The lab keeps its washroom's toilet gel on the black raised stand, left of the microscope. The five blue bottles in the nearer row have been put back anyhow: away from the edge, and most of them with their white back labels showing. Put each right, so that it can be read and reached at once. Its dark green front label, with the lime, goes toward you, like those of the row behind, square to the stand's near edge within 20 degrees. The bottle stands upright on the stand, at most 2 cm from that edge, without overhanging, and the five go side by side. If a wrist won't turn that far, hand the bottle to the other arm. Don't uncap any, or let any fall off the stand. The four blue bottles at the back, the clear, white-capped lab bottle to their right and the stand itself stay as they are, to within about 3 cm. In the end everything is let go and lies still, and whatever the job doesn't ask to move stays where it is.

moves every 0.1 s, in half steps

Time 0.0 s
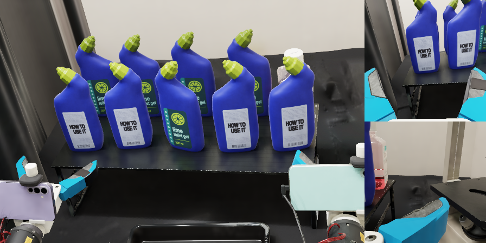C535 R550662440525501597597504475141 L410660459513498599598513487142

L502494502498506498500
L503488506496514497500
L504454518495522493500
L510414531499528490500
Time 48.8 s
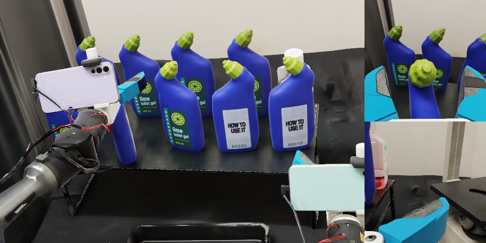C535 R550662440525501597597504475141 L440636493511513598599498489122

L534484482504572501500
L535488477506574501500
L531488476514572498500
L525488475518570496500
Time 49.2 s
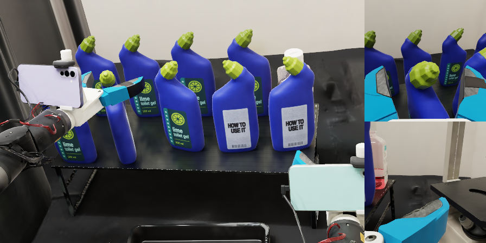C535 R550662440525501597597504475141 L443635491548511587587499451122

L509498489516554496500
L492500503515538494500
L491490505511520495500
L494482501510510497500
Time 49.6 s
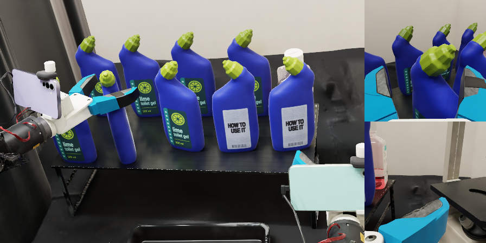C535 R550662440525501597597504475141 L442638491565506576576499435122

L502476498506504497500
L500478500
L498478500
L496482501
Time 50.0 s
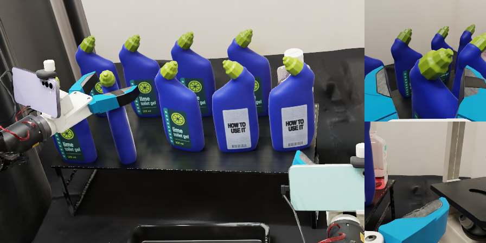C535 R550662440525501597597504475141 L442637491565505576576500435122

L498486498
L500492498
L498494500
L498496502
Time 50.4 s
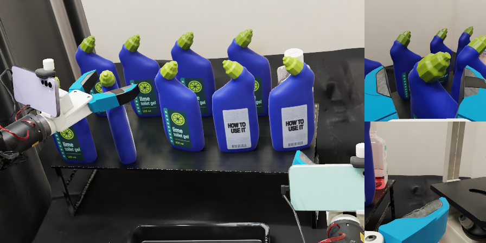C535 R550662440525501597597504475141 L443636491566504575575500434122

L498496502
hold
hold
hold
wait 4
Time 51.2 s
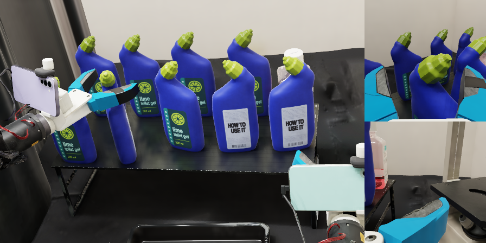C535 R550662440525501597597504475141 L443635491566504575575500434122

L500500500500500502460
L500500500500500502460
L500502500500500500460
L500504500500500502460
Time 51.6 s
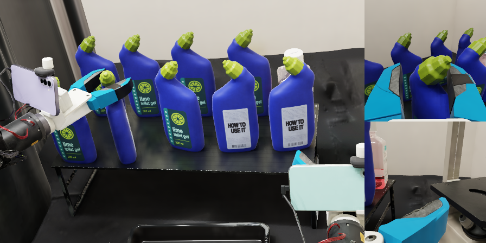C535 R550662440525501597597504475141 L443635491566503575575500434066

L500504498500500502460
L498504500500500500460
L498506500500500502460
L498506500500498502460
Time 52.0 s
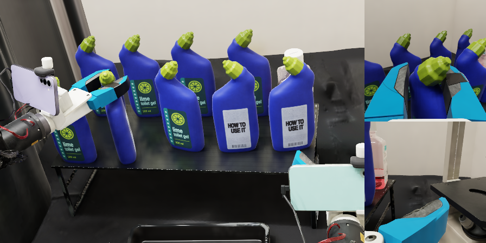C535 R550662440525501597597504475141 L443635491566503575575499434051

L498506500500498502460
L498506500
L498490498502500500490
L499474496506500499490
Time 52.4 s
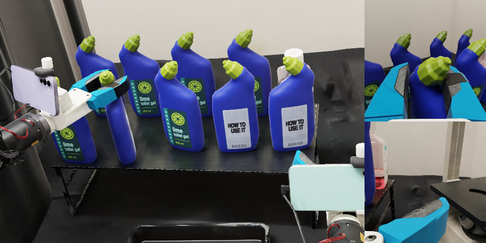C535 R550662440525501597597504475141 L443635491566503575575499434051

L492462497502488500490
L485452496500476500490
L471448492494454501490
L464442485492440501490
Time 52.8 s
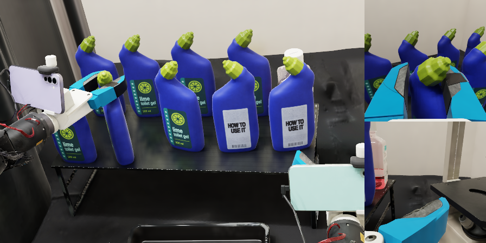C535 R550662440525501597597504475141 L440635491553509584585500447051

L455440478494430497490
L448438472497428494490
L448438468503426492490
L447436464507426491490
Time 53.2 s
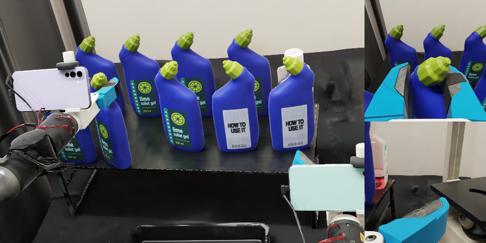C535 R550662440525501597597504475141 L433636489515516598599501485051

L453434462513428490490
L457434463517430490490
L459436465523430491490
L459440465527430492490
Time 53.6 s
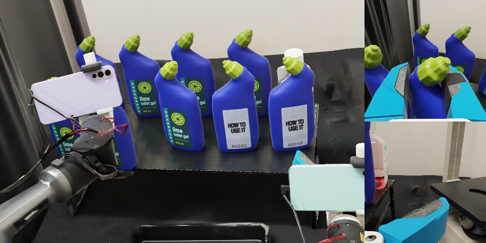C535 R550662440525501597597504475141 L429635484477513597597502523051

L481440474528444494490
L498442486526460497490
L503444492520480497490
L503446494518492496490
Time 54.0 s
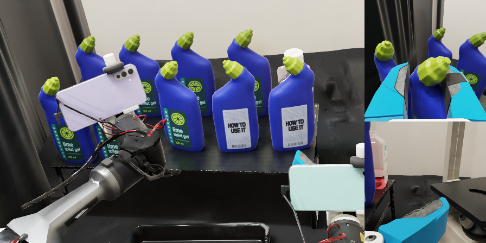C535 R550662440525501597597504475141 L428635483457507590590502543050

L501446494516498496490
L503446494516500496490
L503446496514500496490
L503446496514500496490
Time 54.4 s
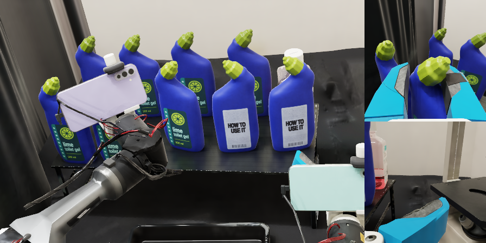C535 R550662440525501597597504475141 L428635483456507590590501544050

L503448496514502496490
L503452494512502496490
L499454492510502499490
L497460494508500499490
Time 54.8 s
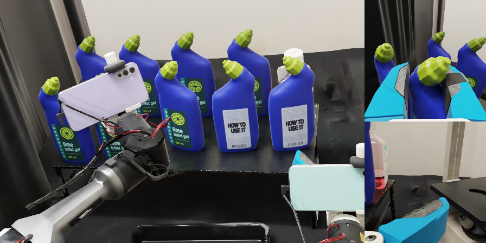C535 R550662440525501597597504475141 L429632483457504590590499543050

L497468494506500499490
L498480496
L498494498
hold
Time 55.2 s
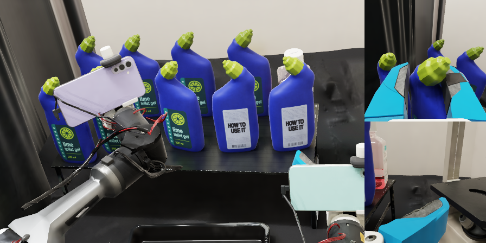C535 R550662440525501597597504475141 L429628482457502590590497543050

L500506500
L500506500
L502512502496502501490
L506518501492504503490
L506526503492504503490
L504530503494502501490
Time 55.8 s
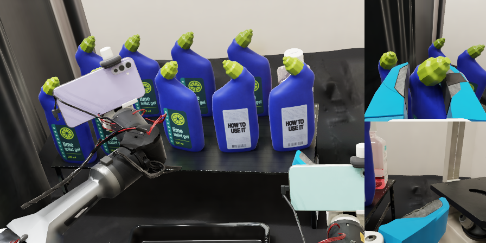C535 R550662440525501597597504475141 L429629482457503590590498543050

L504532503
L504530503
L504534503
L507536505496502501490
